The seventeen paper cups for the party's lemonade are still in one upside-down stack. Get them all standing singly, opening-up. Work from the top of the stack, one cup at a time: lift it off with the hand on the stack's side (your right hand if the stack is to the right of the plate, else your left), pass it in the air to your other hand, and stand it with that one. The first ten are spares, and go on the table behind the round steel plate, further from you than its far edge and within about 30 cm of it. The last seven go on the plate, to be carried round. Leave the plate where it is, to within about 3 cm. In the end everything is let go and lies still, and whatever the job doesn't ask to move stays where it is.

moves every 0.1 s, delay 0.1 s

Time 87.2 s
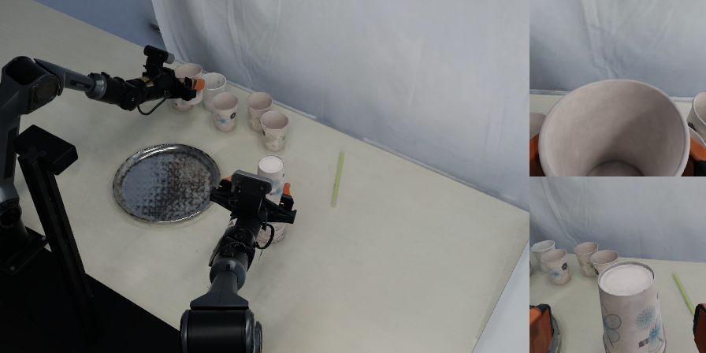C546 R499746478522520595596510475092 L454767585560537571579490439067

R503511499495499492500 L502504499505499506500
R503509499497501496500 L502501499
R504507499 L502498499
R504506499 L502497499
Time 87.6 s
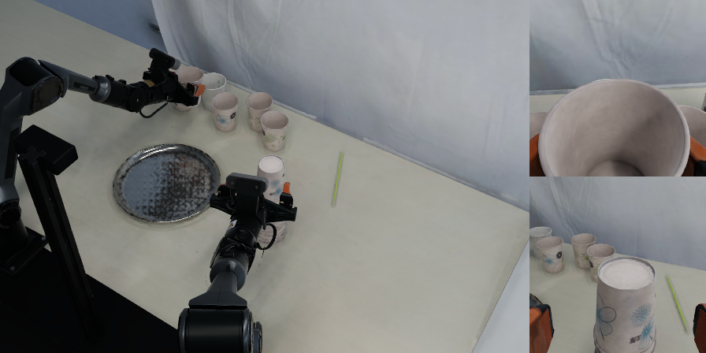C546 R499747477522521595598499478092 L454769585556539573579501438067

R504505499 L502497499
R504505499 L502497499
R503503499 L502498499
R502501500
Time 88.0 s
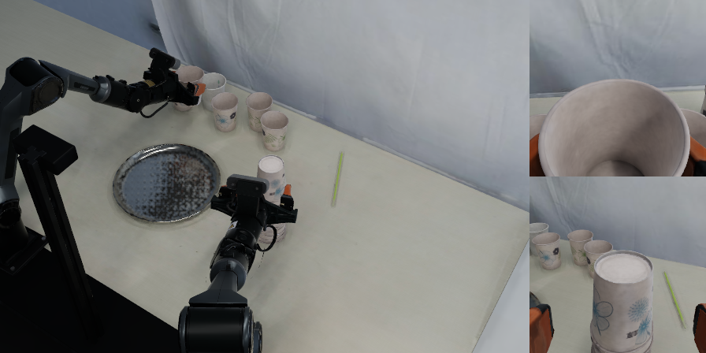C546 R499748477523522595597499477092 L454768585557538573579501439067

hold
hold
hold
hold
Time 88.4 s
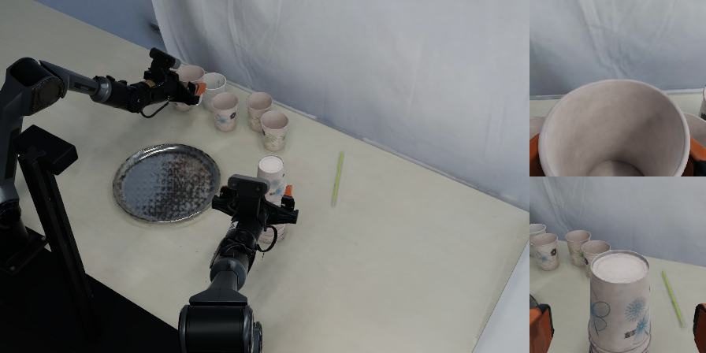C546 R500748477524522595597500476092 L455768585557537574579501439067

R500499500 L500506500
R500498500 L500510500
R502497507 L501521501501500499500
R503496514 L502530501
R505497527 L502535501502501499500
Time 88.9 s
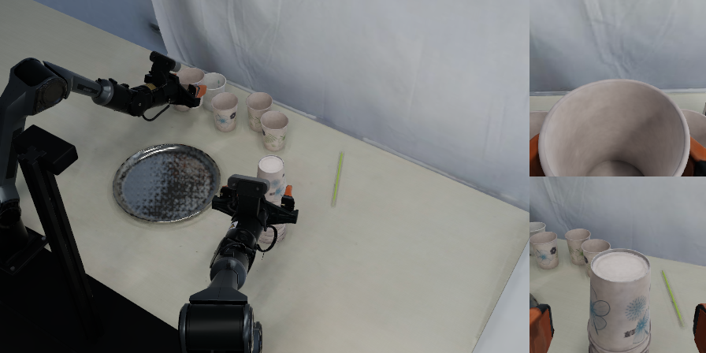C546 R500749478524523594597499476092 L455772586556536574580499440067

R508497537 L503536500503501499500
R507496532 L502525500503502499500
R507497531503499501500 L502521499
R508497532503499501500 L502521499
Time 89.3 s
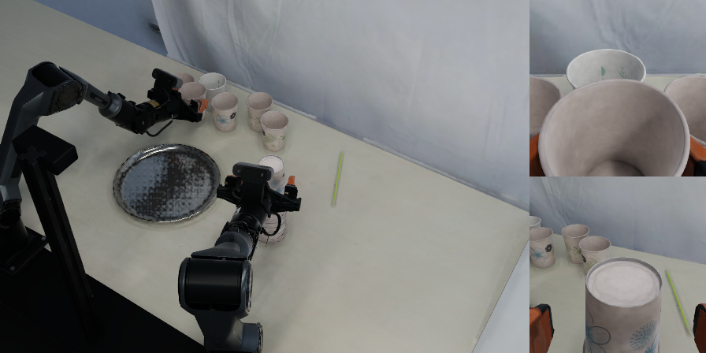C546 R502752488523526594597498476092 L455783586557534575580499440067

R507497528503499501491 L501518500
R505495522503500500491 L501515500
R504494513503500500485 L501508500
R503493507503500500489 L501503500
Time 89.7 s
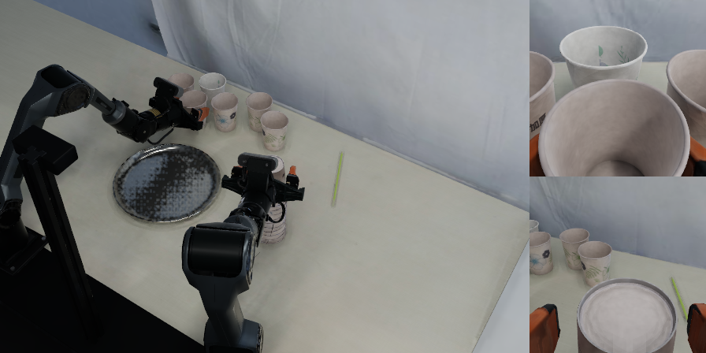C546 R504753495522525594597499477084 L455789586557534575580499440067

R502493504502500500471 L501499500502501500514
R502493503502500500475 L501499500501501500514
R502493503502500500488 L501499499501501500508
R502493503502500500494
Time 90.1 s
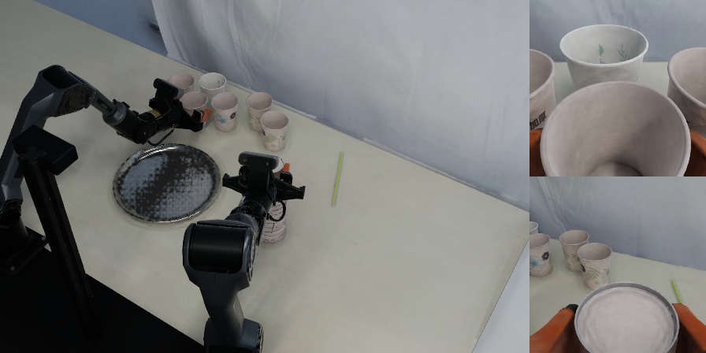C546 R504753496522525594597499477056 L455789586557533575580499440079

R501494503502500500494
R501496502501500500494
R501490501500501500504 L496498494
R500482500 L491496489
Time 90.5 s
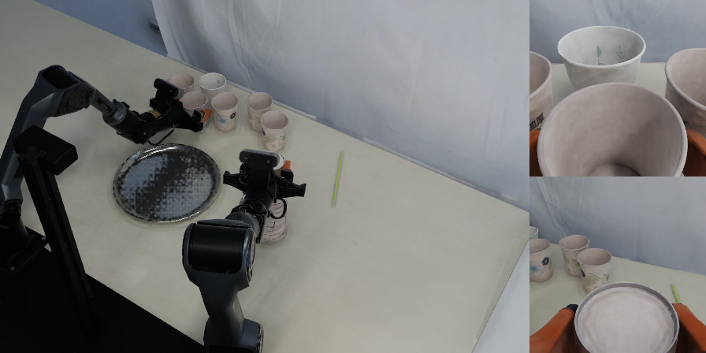C546 R504752497522523595597499477056 L455789586558532575579500439080

R500471499 L487492483500500500507
R499463498 L485486480500500500507
R498461498 L485484479
R498460499500500503500 L489476484500500497510
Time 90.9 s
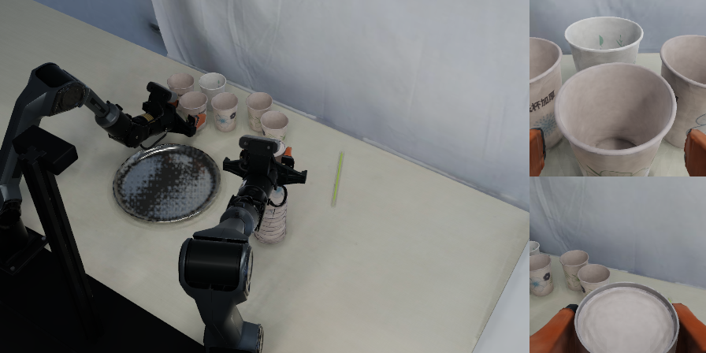C546 R505741498523522595597499476056 L451788581558534574579500439086

R498460501500500505500 L493468489498500495510
R496473505502502509500 L498459491496500492505
R494486509503502511500 L501456491493500490500
R493496510503503512500 L501460490491501490500
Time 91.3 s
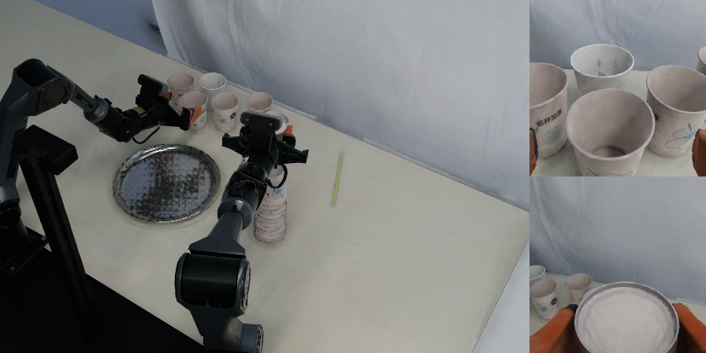C546 R505729499524521595596506474056 L449777577560531574579494439096

R491501513504502513500 L502462487490501489500
R492502514505503512500 L503463484490501489500
R493502514506503513500 L504462482491501489500
R493502514506503514500 L505463479491501489500
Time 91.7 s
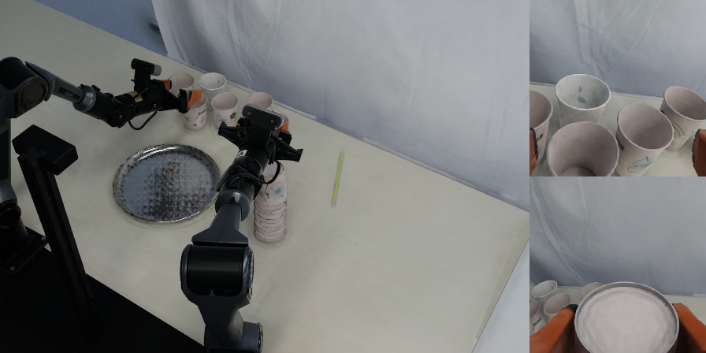C546 R503729503524520595594520472056 L451763573565529571576478439096

R493502514506504514500 L507464476491501489500
R493501515506504514500 L507465475490501489500
R493501515506504514500 L508467473490501489500
R493502514506504515500 L508468473490500489500
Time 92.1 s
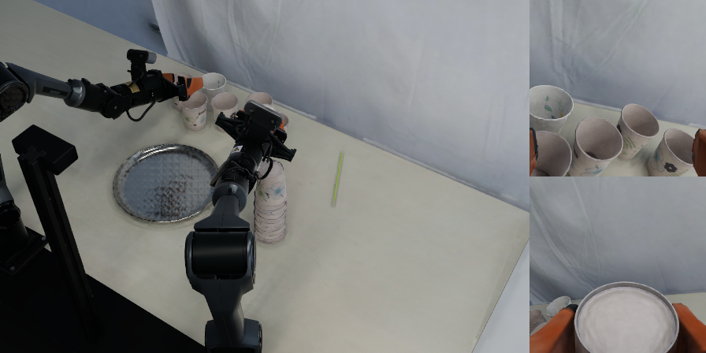C546 R501730508526517595588536469056 L454751566569526567571463440096

R493502514506503514500 L509468473490500488500
R492502515506503515500 L510470470489500487500
R492503517507504516500 L512471468489501485500
R493502513505503513500 L510478475491501488500
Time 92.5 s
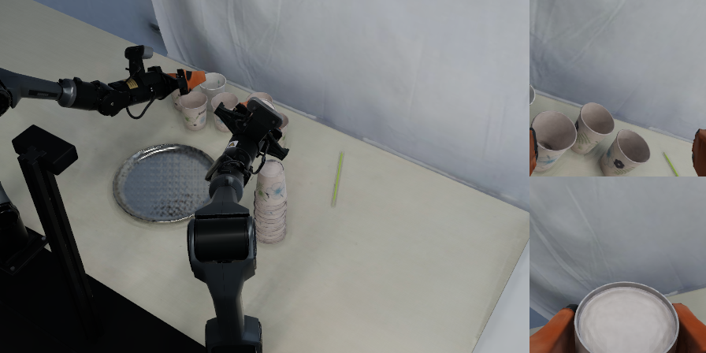C546 R499730513528515595580551468056 L457741556573524564565448444096

R493502514506504515500 L509484474490501487500
R491503517507504517500 L510488471488500485500
R490503519508505519500 L510492469487500482500
R490504520508505520500 L509495471487500481500
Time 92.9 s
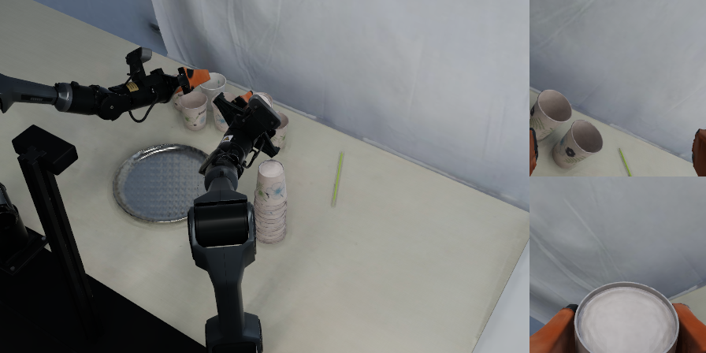C546 R497731519530513594568566469056 L461736546578519560555433450096

R491503519508505520500 L507496476487500481500
R491503519508505520500 L506496479487501481500
R491503517508505520500 L505496482487501481500
R492503515508505521500 L504498484487501481500
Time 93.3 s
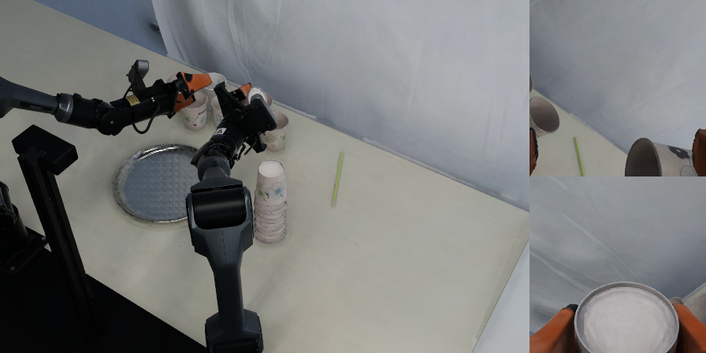C546 R494732526534511593550582472056 L464735538581511558539416461096

R493503513508505521500 L505499486488501482500
R494502510508505520500 L504501488488501484500
R495502506506504513500 L503502492492501489500
R495502505506504513500 L502502493492501489500
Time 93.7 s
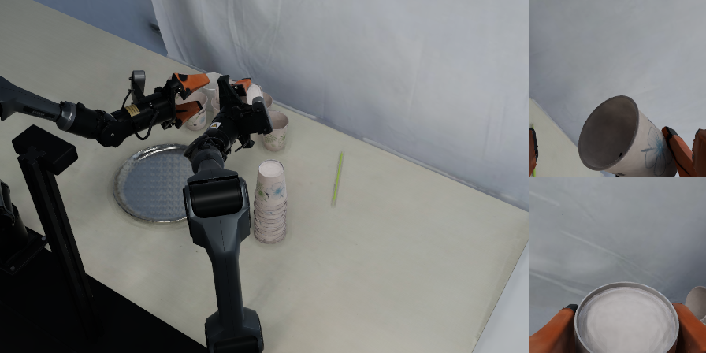C546 R493733530537511592529593478056 L466735534583502556520406474096

R495502506506504516500 L503502493491502487500
R495501504505502512500 L502502494493501490500
R495502504505503513500 L502502494492501489500
R495502504506503515500 L502501494491501487500
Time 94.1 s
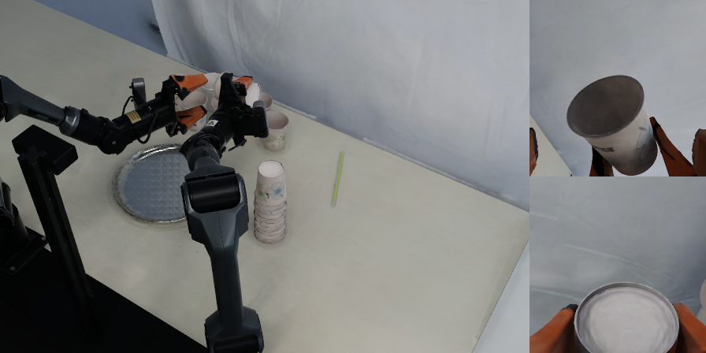C546 R492733532540510591514598483056 L466734532583495556506402482096

R495502505506503515500 L502502495491501487500
R495502504505503514500 L501502496492501489500
R496502503503502508500 L500502497496500494500
R496501501501501504500 L500502499
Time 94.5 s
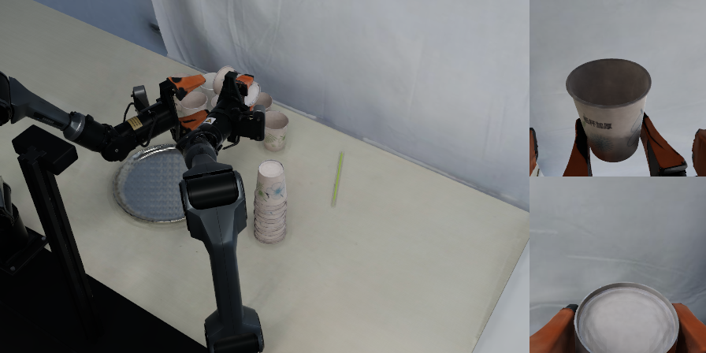C546 R492733534543510590498599490056 L467734530583489555492401491096

R496501500 L499503500
R496501499 L499504501
R496501499 L499504501
R496501500 L499504501
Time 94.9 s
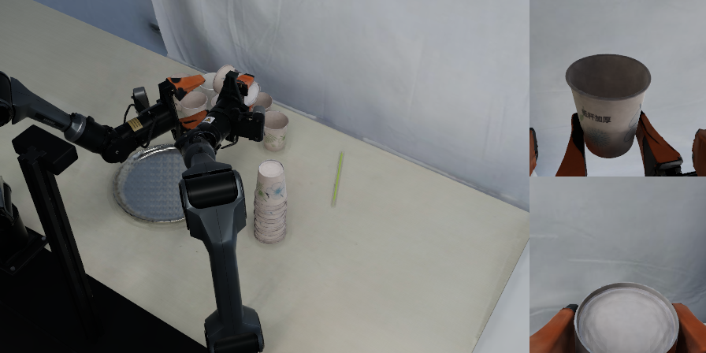C546 R492733534543510590496599491056 L467734529583487555490401492096

R497501500 L499503501
R498501500 L499502501
hold
hold
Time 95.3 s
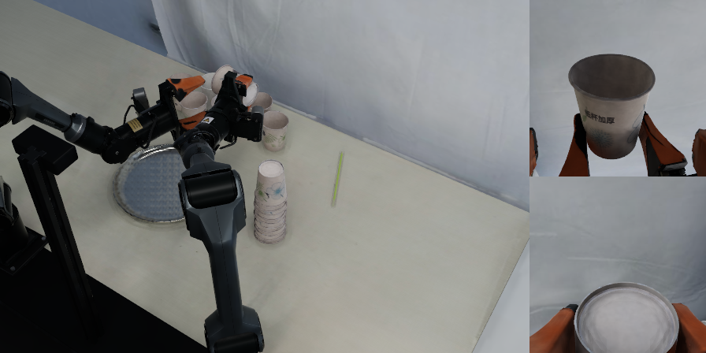C546 R491734534543511590495599490056 L467735529582488555491401492096

hold
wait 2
L499501502
L504501507
L509500513
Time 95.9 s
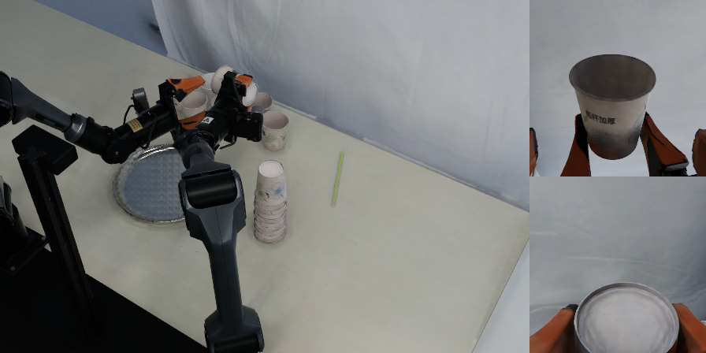C546 R491734534543511590496599490056 L467735530582488556491401492096

L521496520500501500500
L530492525
L527492520
L526493517
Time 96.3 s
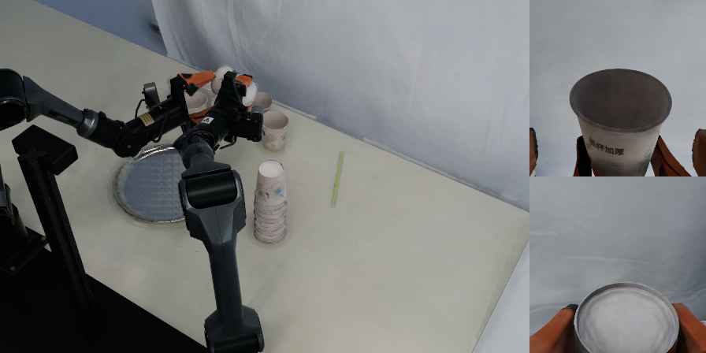C546 R491734534543511590496599490056 L473736536582489556492401492096

L526493517
L522493514500501499487
L516493511500501499487
L509494507500501500472
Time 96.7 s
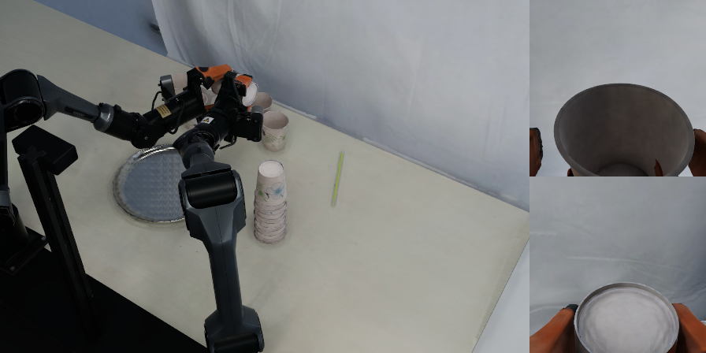C546 R491734534543511590496599490056 L481735541582489555492401492087

L505495504500501500478
L503496503500501500489
L502497502500501500494
L502497502499501500494
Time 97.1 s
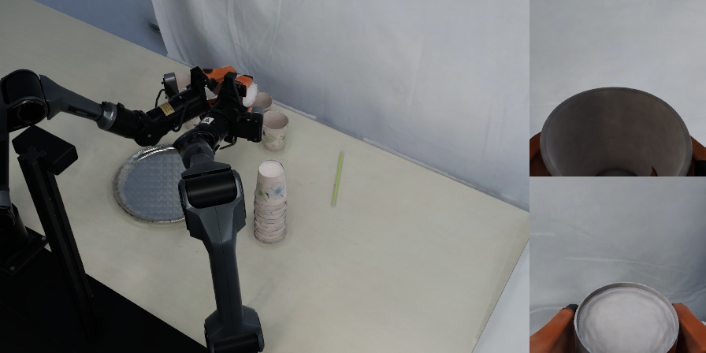C546 R491734534543511589496599490056 L482734541583489555492401492068

L502497502499501500494
R499499499500499500537 L501497502499500500504
R498499499500499500537 L500498502
R497499491499498497524 L495498506502500501500
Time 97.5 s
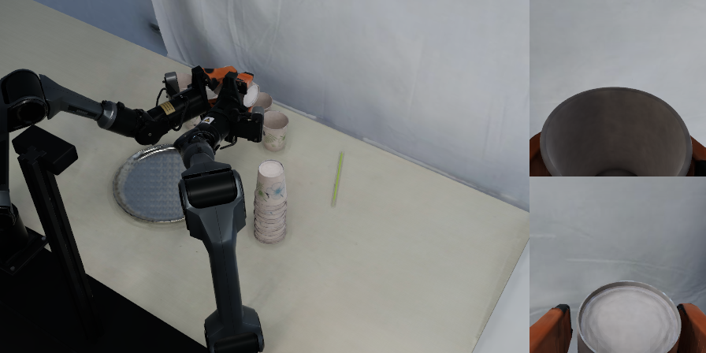C546 R491734534543511589495599490077 L483734542583490555493401493068

R497499484497498495505 L490498510504500503500
R497499471495497490500 L488499516507500507500
R499500462493496487500 L488500518509500511500
R500500464494497487500 L490500515509500511500
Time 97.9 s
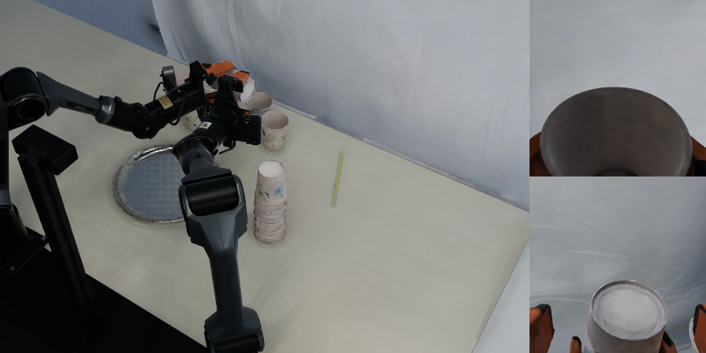C546 R489733528541511591502599487091 L480734546583491555497401489068

R504500463494497487500 L497502513510500511500
R508501460494497486500 L503503512511501511500
R510502457494497485500 L506505513512501511500
R507502469496498489500 L505506509509500509500
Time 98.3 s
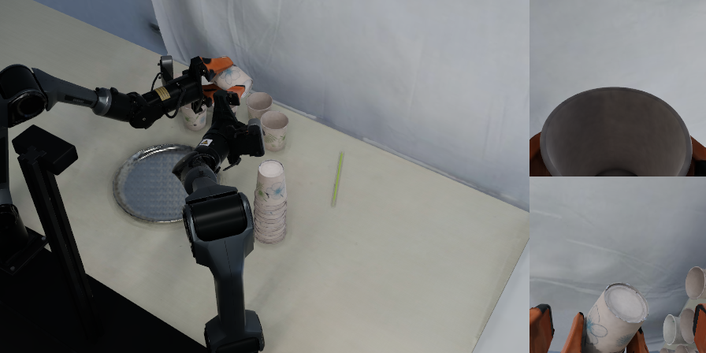C546 R490732515538511592517597481091 L479735552584497554509403479068

R508503469495498490500 L505511507508500509500
R511503465494497488500 L505514507509500510500
R513504459493497486500 L506517509511500512500
R509505472495497490500 L504512506508500509500
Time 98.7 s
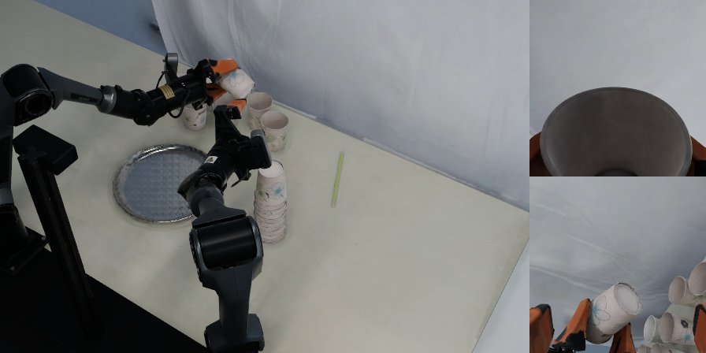C546 R492731504536511593530593478091 L481740555584501554519406471068

R510507471494497489500 L504514507509500510500
R511508466492496486500 L505517508511501511500
R510508469492497487500 L505516507511501511500
R510513470491496484500 L505520509512500513500
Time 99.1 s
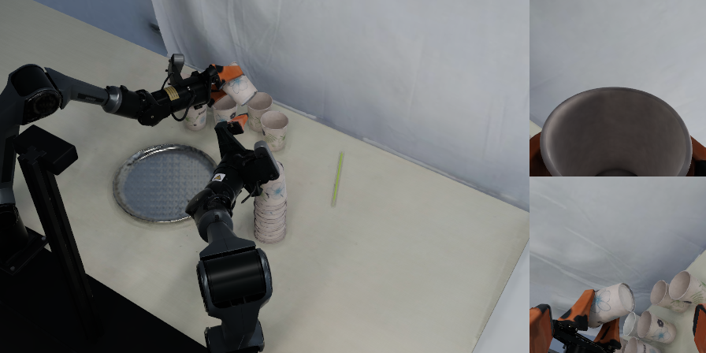C546 R495731494533511594541588475091 L482744558584505554528411464068

R510519469490496483500 L506523510514500515500
R510525471489495480500 L507525511516500517500
R508527476489494479500 L506526511516500518500
R505527483489494479500 L505523510516500519500
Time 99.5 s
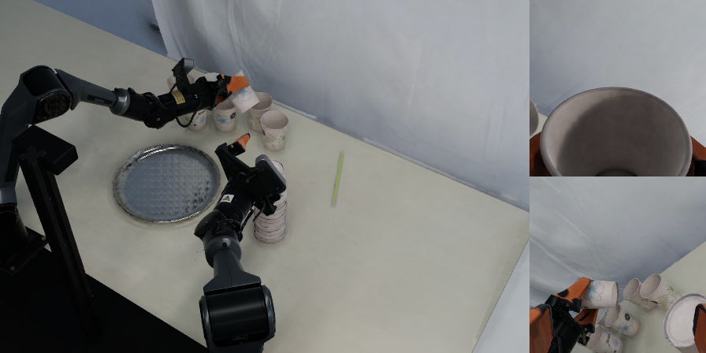C546 R498736483530514594560574470091 L484753562583513554544425450068

R503527488489494479500 L504520509516499518500
R503525491489494479500 L503516507515499518500
R503522492489494479500 L502514506515499518500
R503520494489494479500 L502513503515500518500
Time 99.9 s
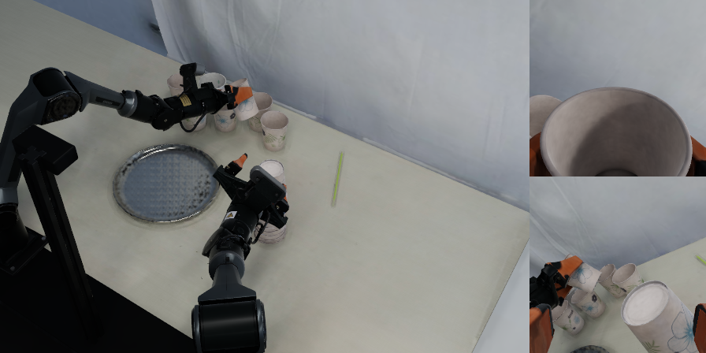C546 R499743480526517595578554468091 L485760565580521557558446439068

R502518495489494479500 L502511502515500517500
R502514496492496486500 L503507498510500511500
R502513497492496486500 L503506497510500511500
R503513497491496484500 L503505497511500513500
